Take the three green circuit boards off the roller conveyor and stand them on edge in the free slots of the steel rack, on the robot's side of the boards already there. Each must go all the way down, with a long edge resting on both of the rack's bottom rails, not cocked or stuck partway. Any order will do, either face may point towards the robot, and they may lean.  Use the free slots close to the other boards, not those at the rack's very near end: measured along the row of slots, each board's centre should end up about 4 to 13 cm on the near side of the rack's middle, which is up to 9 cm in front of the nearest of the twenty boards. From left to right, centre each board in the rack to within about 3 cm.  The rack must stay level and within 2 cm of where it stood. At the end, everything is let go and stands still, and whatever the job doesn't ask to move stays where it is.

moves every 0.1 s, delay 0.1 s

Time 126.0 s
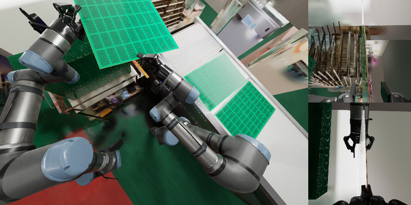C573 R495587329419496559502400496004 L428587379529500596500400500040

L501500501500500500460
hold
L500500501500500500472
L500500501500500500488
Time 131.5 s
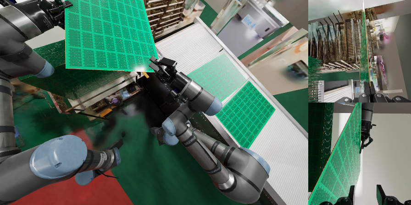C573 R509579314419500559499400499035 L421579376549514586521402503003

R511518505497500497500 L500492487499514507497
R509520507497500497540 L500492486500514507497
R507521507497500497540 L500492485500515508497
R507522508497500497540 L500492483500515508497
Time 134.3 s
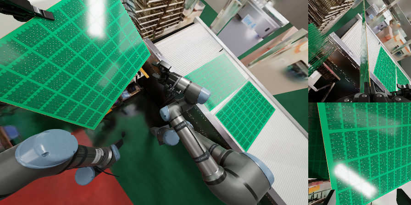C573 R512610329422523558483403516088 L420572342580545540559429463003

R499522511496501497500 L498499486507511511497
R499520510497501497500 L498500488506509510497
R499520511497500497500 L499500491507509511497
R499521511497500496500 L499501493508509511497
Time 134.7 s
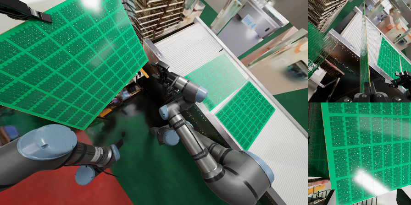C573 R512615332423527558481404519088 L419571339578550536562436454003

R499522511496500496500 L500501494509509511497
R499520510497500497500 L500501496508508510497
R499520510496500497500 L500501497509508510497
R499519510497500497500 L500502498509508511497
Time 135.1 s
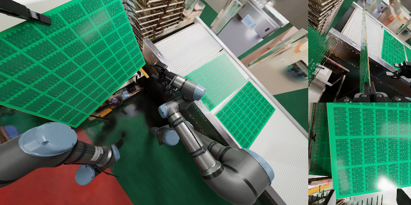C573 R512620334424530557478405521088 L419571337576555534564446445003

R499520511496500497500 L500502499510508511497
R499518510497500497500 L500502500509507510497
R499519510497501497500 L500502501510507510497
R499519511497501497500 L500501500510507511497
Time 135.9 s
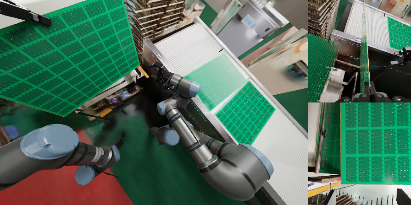C573 R511629339426537556473407527088 L419572337570562535564467431003

R499515508498500497500 L498503503509505508497
R499513507498500498500 L498503503508505507497
R499512507 L498502503508504507497
R500511507498501498500 L498502503507504506497
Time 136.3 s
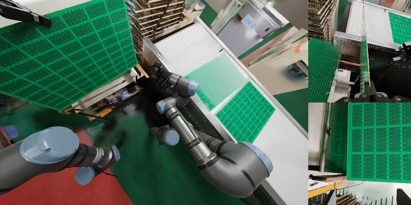C573 R511633341427540555471408528088 L418573338568564537563476426003

R500509506 L499502503506503505497
R500508505 L499502503505503504497
R500507504 L499502503505502503497
R499507504499500499500 L499502503505502503497
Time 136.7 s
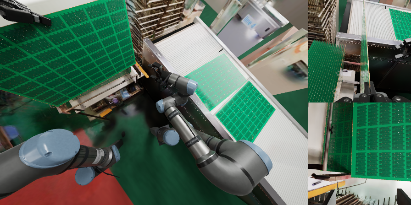C573 R511635342427541555471409530088 L418573339566565538562483423003

R499506504 L498502503504502503497
R499506503 L498501503504502503497
R500505503499500499500 L498501503504502503497
R500504503 L499501503503501502497
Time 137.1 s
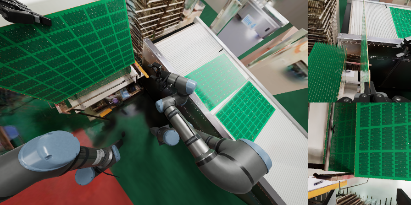C573 R511637343428542555470410530088 L417574339565565540561487422003

R500503503 L499501502503501502497
R500504503 L499501502503501502497
R500503502499500499500 L499501502503501502497
R499503502 L499501502503501502497
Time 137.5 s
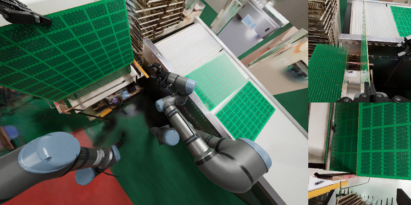C573 R511638344428543554470410531088 L417574340564565541561490421003

R499503502 L499501502503501502497
R499503502 L499501502502501502497
R500503502 L499501502
R500503502 L499501502502501501497
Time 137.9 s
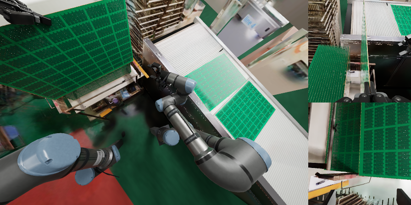C573 R511639344428544554469410532088 L416574340563565542560493420003

R500503502499500499500 L499502502502501501497
R500503503 L499502502503501501497
R500503502
R500502502
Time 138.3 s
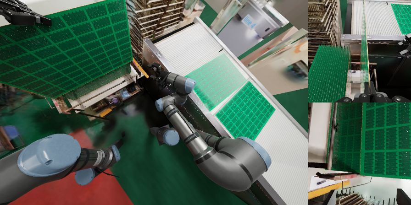C573 R511639345428544554469411532088 L416575341563565542560495420003

hold
hold
hold
hold
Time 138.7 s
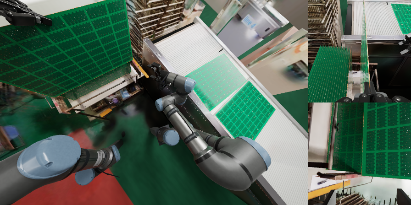C573 R511640345429545554468411532088 L416575341563565543559496420003

hold
L496500504
L492500508
L488500512501501499497
L484501516
L483501517502501498497
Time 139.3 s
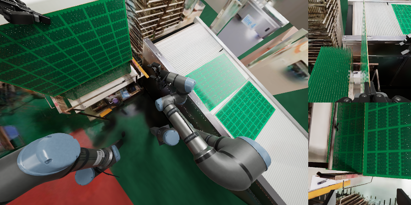C573 R511640345429545554468411532088 L414574343563564543559496419003

L484501516
L487506513
L490510511501501499497
L491514506
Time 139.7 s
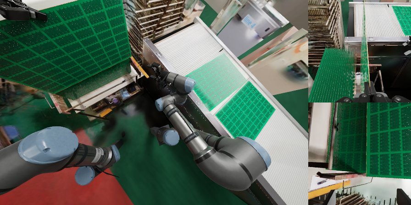C573 R511640345429545554468411532088 L411575346564563544559496419003

L492515503
L494513501
L495511498
L496509497
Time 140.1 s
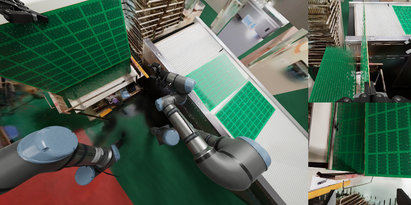C573 R511640345429545554468411532088 L409578347565563544558496419003

L496508496
L497508496
L498507496
L498507496
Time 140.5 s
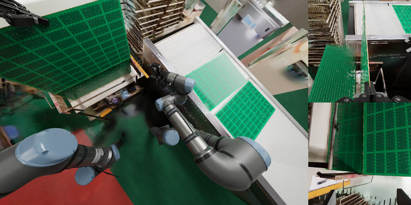C573 R511640345429545554468411532088 L408580346565562544558496419003

L497506498
L497506499
L496506500
L496506500
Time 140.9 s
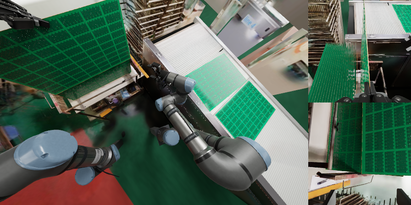C573 R511640345429545554468411532088 L407582346565562544558496419003

L497505500
L497504499
L497503498
L496502497
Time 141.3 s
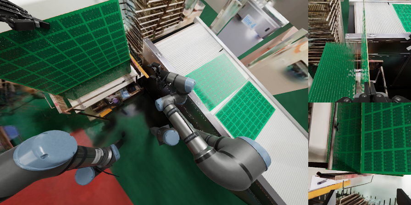C573 R511640345429545554468411532088 L407583346565562544558496419003

L497501497
L497501497
L497501496
L497501496
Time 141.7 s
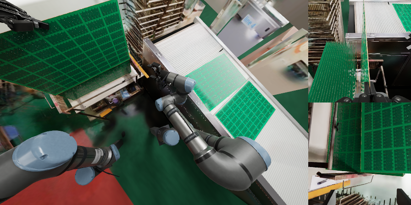C573 R511640345429545554468411532088 L406583345565562544558497419003

L497501496
L498501497
L499501498
L500502499
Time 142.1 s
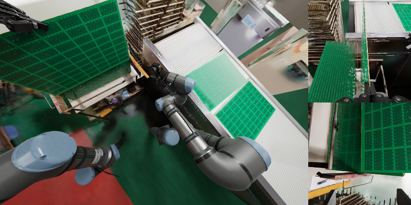C573 R511640345429545554468411532088 L405583344565562544558497419003

L501502500
L502502501499500501497
L502502501
L503502502
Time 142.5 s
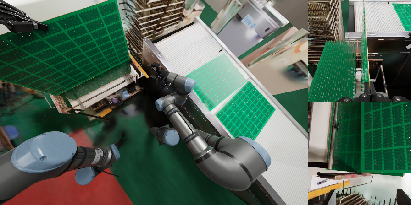C573 R511640345429545554468411532088 L405583344565563544558496419003

L503502502
L503502502
L503502502
L502502502
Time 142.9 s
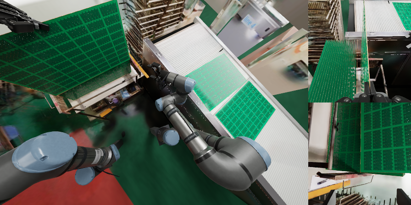C573 R511640345429545554468411532088 L406584345564563543558497419003

L502502501
hold
hold
hold
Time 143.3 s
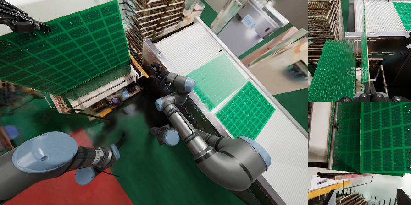C573 R511640345429545554468411532088 L406584345564563543558496419003

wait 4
L500500501
L500501502499500501497
L500501502
L500502502
L500503503
L501503503
L501503503
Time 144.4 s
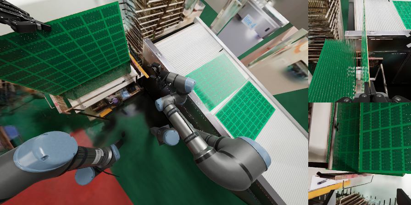C573 R511640345429545554468411532088 L407585345564564543558496419003

L501503503499499501497
L501504503
L502504503
L502504502
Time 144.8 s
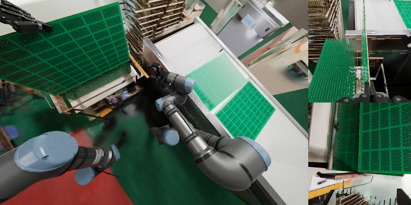C573 R511640345429545554468411532088 L407585346563565543559496419003

L502504502
L502503501
L502502501
L501502501
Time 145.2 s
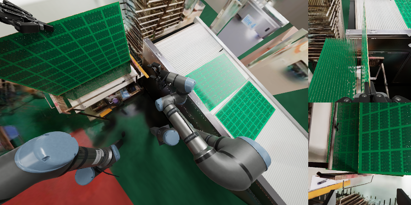C573 R511640345429545554468411532088 L407586346563565543559496419003

L501502501
L501502501
L501502501
L501502501
L501502501
L501502500
L501502500
L501502500
L501502500
L501503500
L501503501
L499499498
L498496495501500500497
L497496495
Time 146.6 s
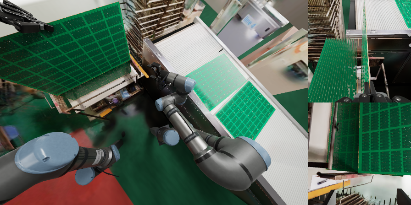C573 R511640345429545554468411532088 L408585346563565543559496419003

L495496495
L495497497
L495499498
L497499499
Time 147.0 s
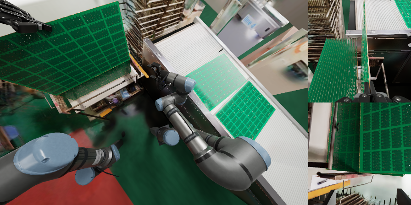C573 R511640345429545554468411532088 L407585345562565543559497419003

L498500499
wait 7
L500501501
L501501501
L501502502
L502502502499499501497
L503503502
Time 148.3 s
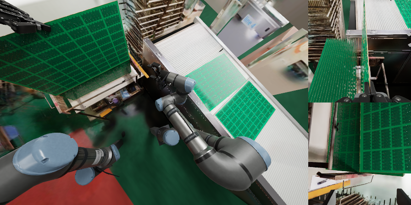C573 R511640345429545554468411532088 L406585345562565544559497419003

L503503502
L503502502
L503502502
L503502502
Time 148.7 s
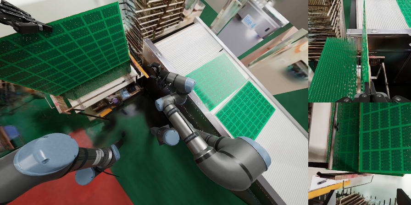C573 R511640345429545554468411532088 L407585345562565544560497420003

L503502502
L502502501
L502501501
hold
